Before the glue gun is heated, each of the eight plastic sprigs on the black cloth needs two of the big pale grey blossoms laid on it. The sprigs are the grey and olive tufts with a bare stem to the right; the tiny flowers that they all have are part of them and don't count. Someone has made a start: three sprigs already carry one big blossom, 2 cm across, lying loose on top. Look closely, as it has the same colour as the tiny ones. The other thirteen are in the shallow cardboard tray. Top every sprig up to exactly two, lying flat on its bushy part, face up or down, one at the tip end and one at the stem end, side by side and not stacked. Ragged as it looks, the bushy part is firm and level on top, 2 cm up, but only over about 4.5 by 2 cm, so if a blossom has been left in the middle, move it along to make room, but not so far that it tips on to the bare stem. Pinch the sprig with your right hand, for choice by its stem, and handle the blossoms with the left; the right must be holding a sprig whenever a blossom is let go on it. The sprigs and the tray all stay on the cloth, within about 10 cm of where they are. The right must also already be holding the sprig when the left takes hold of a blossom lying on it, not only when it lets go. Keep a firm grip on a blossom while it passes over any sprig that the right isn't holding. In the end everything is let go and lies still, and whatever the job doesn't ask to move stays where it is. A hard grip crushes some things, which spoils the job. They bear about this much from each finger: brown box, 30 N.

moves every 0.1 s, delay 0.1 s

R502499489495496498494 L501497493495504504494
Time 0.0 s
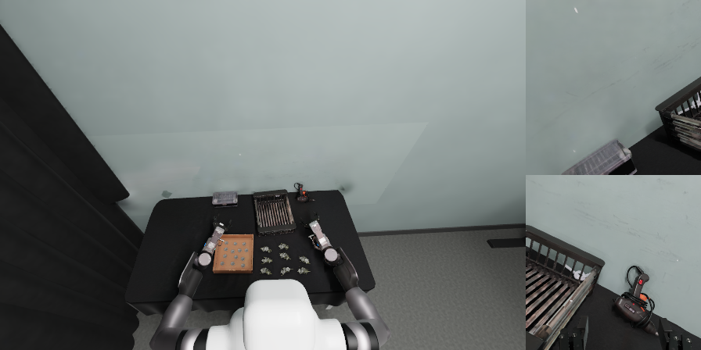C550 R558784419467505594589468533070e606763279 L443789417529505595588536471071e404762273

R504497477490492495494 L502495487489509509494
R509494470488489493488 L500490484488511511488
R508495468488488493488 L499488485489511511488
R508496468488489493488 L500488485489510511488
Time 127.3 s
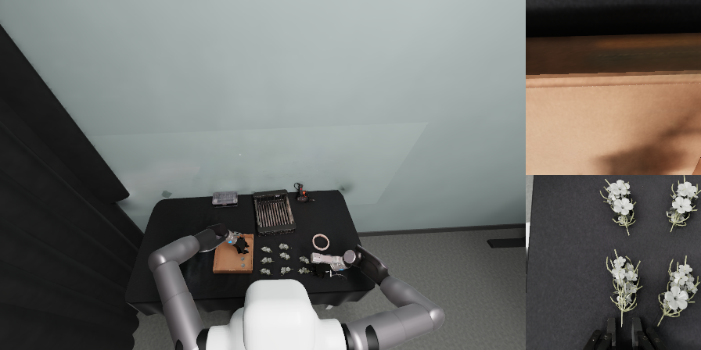C550 R560818351436577505509501600015e632724286 L475819381541591501500499600020e410709325

L500502497499500500489
L500494497499500500490
L500486497499500500494
R499500500500500500494 L502478500500499500494
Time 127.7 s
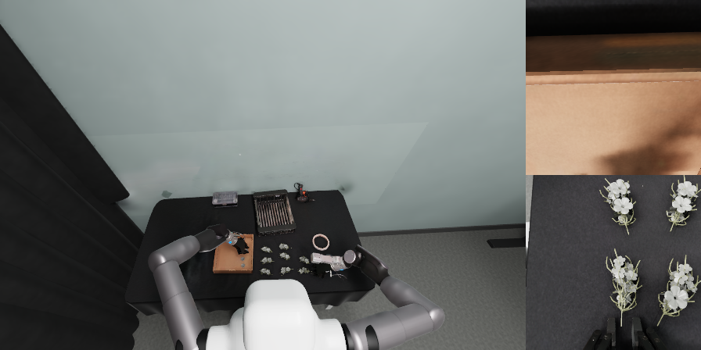C550 R560818351436577505509500600015e632724286 L475817379540591499501501600018e410707324

R500500500500500500494 L504476502501499500494
R500500500500500500492 L506478502501500499504
R500500500500500500494 L504482502
R500500500500500500495 L503485503
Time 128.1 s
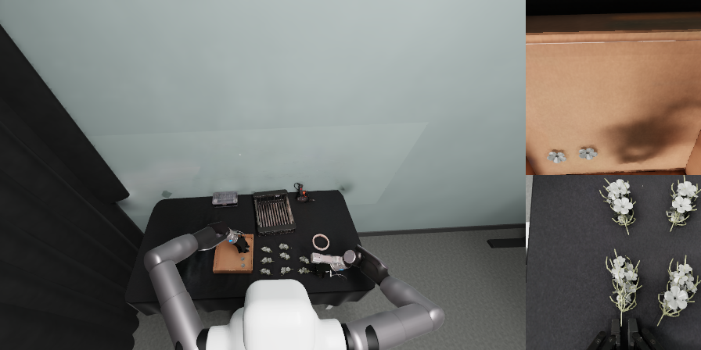C550 R560818351436577505509500600004e632725286 L477810379540591499501501600018e408704324

L504487502
L504488502
L503489502
R500499500500500500504 L503490502
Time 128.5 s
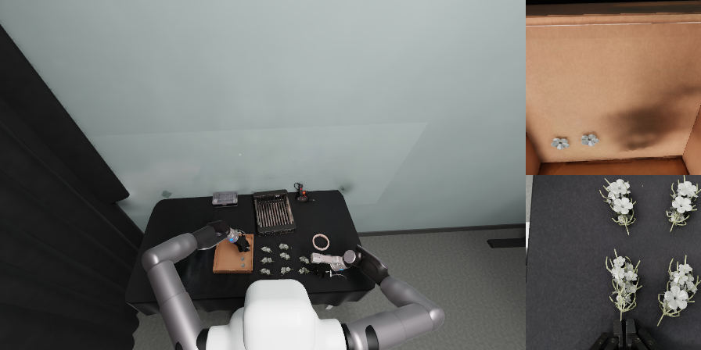C550 R560818351436577505509500600003e632725286 L478807378540591499501501600018e408702323

L504490502
L503492503
L501494504
L500496503
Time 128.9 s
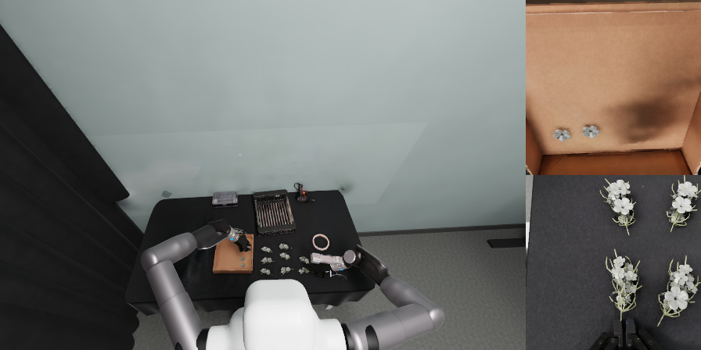C550 R560818351436577505509500600003e632724286 L479805378541591499501501600018e407701323

L500496503
L500496503
L500497503
L501498503
L500499502
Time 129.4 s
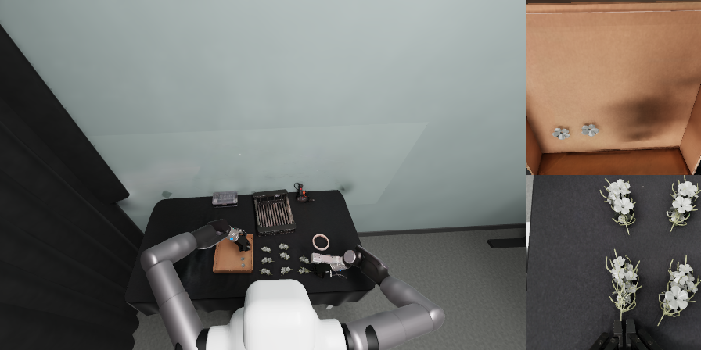C550 R560818351436577505509500600003e632724286 L479805378541591499500501600018e407700323

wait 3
L512500496
L525501491
L536502484500503500500
L537503482500503500500
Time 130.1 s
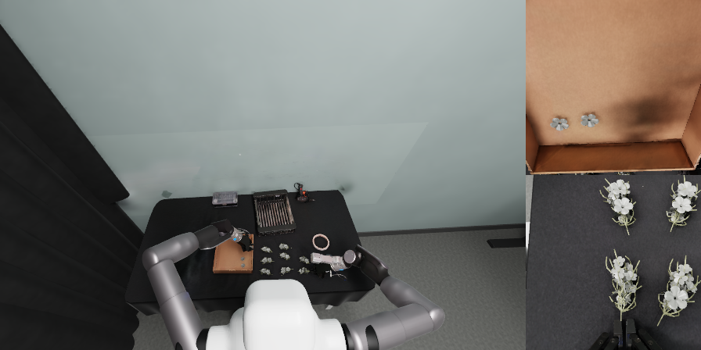C550 R560818351436577505509500600003e632724286 L486804377541591501500499600018e410700324

L537503482499503500500
L537503482499503500500
L537504483
L537504482499503500500
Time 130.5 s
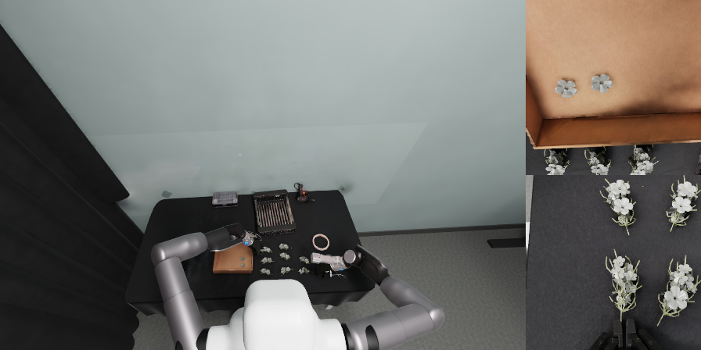C550 R560818351436577505509500600003e632724286 L500805372540592500502499600018e415701327

L524503487
L524502487
L529503486500501500500
L538503481499503499500
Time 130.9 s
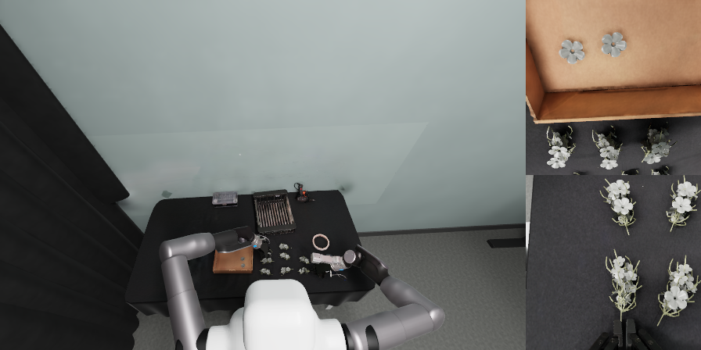C550 R560818351436577505509500600003e632724286 L511806368540592499503499600018e421703330

L524503487
L523503489
L529503488500501500500
L538503482500503500500
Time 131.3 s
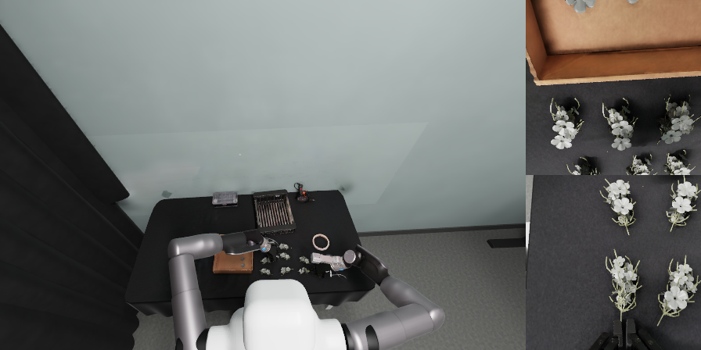C550 R560818351436577505509500600003e632724286 L521807363541591498505500600018e427705332

L523502488
L523502488
L529503487500501500500
L538503481499503499500
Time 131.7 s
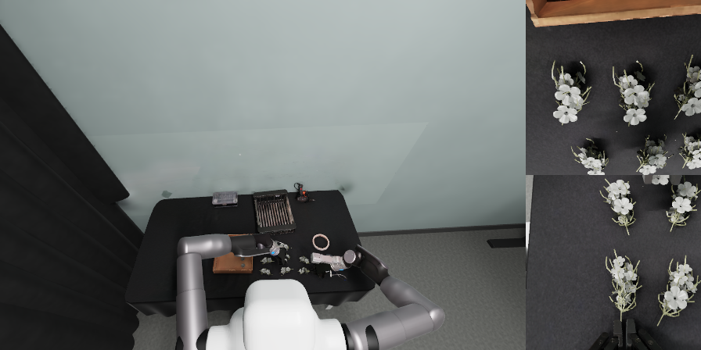C550 R560818351436577505509500600003e632724286 L532807359540592498507499600018e434707334

L523503488
L523503489
L529504488
L538503482e526517500
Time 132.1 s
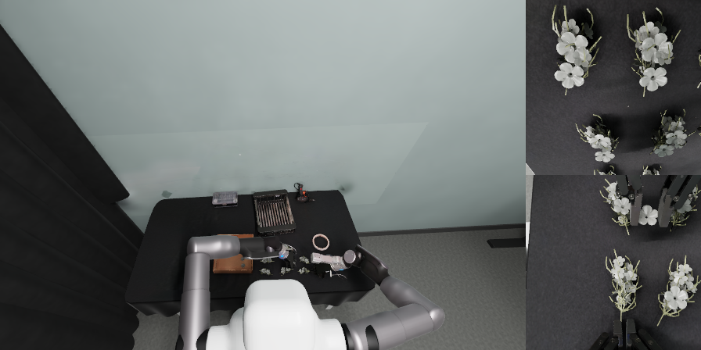C550 R560818351436577505509500600003e632724286 L543808355541591497508500600018e441711335

L523502488e515515499
L522506489
L526510490
L523511489
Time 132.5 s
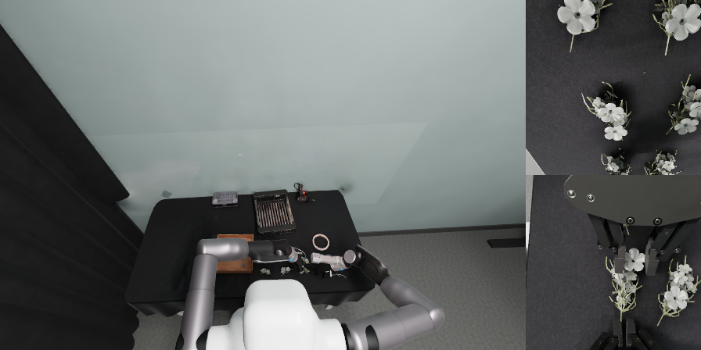C550 R560818351436577505509500600003e632724286 L553810352541591497508499600018e448715334

L514511493
L505508498e503514497
L502504497e500512498
L501501496
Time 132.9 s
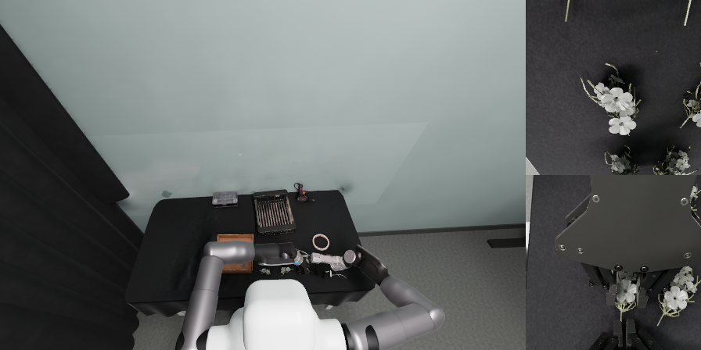C550 R560818351436577505509500600003e632724286 L556813351541591497508499600018e453719334

L500502498
L500502498500501500514
L500502498500501500512
L500501499500501500509e498509498
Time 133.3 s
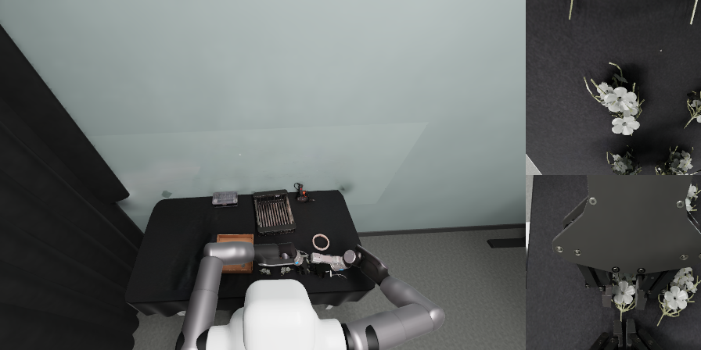C550 R560818351436577505509500600003e632724286 L556813351541591497509500600029e452721333

Le498510498
hold
L499499501
L495492502
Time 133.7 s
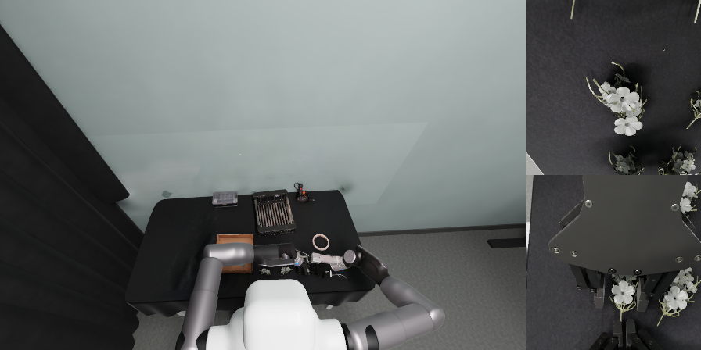C550 R560818351436577505509500600003e632724286 L556813350541591496509500600029e451721333

L492486502
L482480504
L474478505
L478484507e476496500
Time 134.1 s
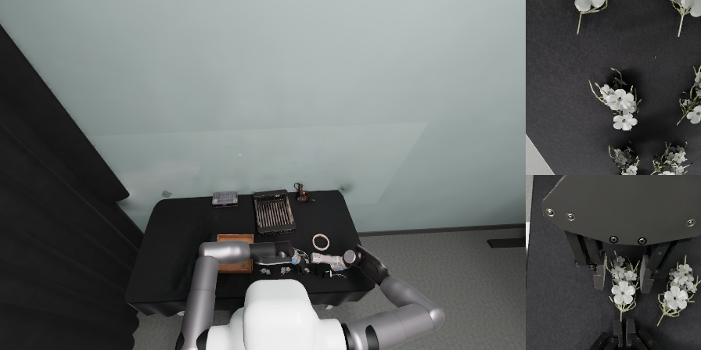C550 R560818351436577505509500600003e632724286 L550807351541591496509500600029e446719334

L487491504e486501499
L494495500
L493496500
L493495502
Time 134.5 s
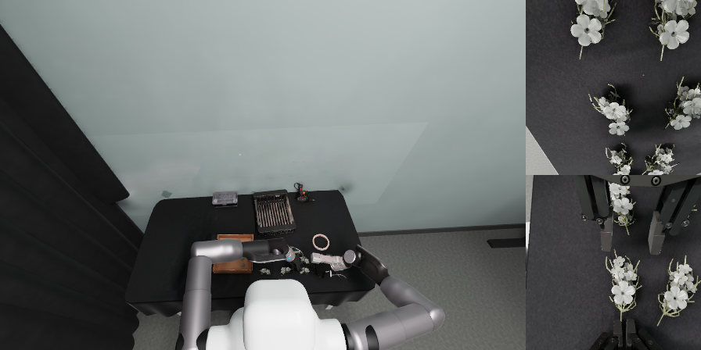C550 R560818351436577505509500600003e632724286 L545804352541591496509500600029e440717334

L493495502
L495496502
L497497501
L499498501
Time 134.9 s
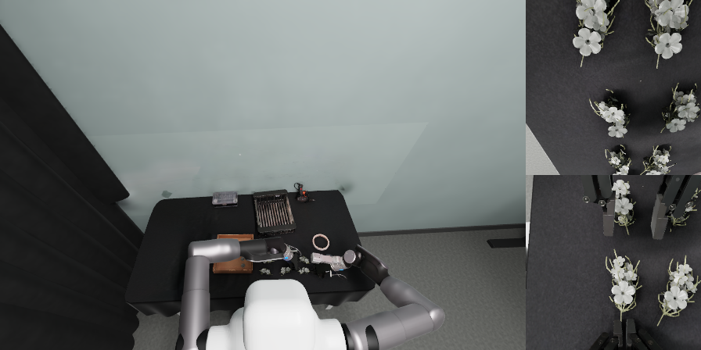C550 R560818351436577505509500600003e632724286 L543803353541591496509500600029e438716334

hold
hold
L486498504500500501500
L471498507
L472499508
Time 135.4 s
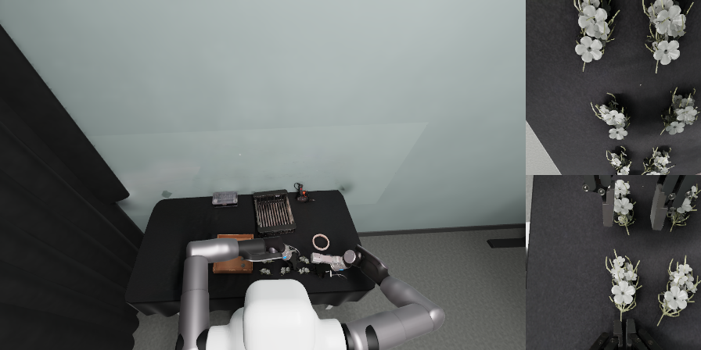C550 R560818351436577505509500600003e632724286 L538803354540591496509500600029e435715333

L472499507501500502500
L469498507
L463498510501500502500
L475499507
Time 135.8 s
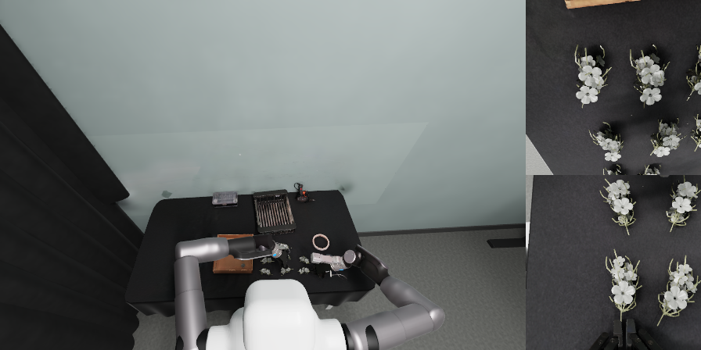C550 R560818351436577505509500600003e632724286 L526802356538592496509500600029e426712332

L476499506500500502500
L470499506
L462499510501500502500
L476499506e489487496
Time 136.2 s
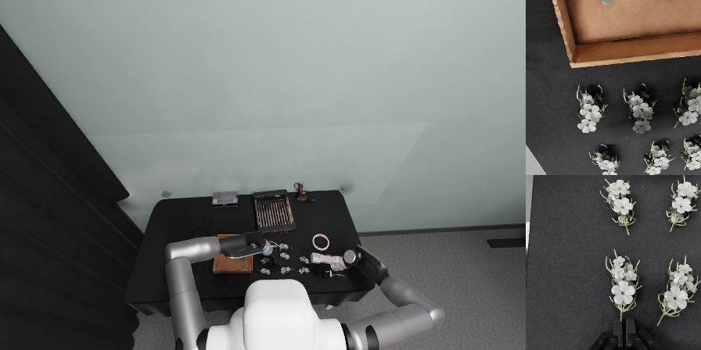C550 R560818351436577505509500600003e632724286 L514802359537593496509500600029e419708329

L477499506501500502500e490486496
L470499507
L470499508
L470499508500500502500
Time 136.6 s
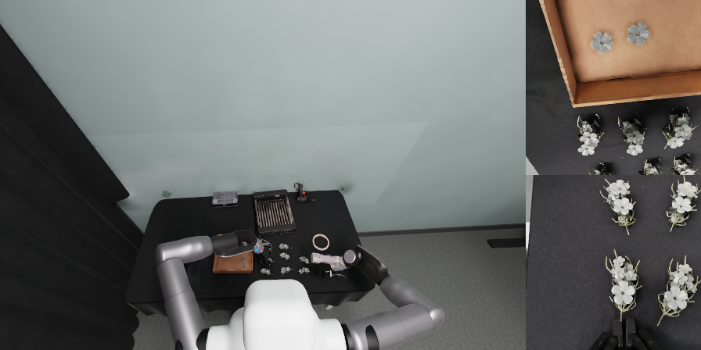C550 R560818351436577505509500600003e632724286 L504802361535594497509500600029e413703327

L467498507
L465499509501500503500e488485492
L468499508e490484493
L472498507
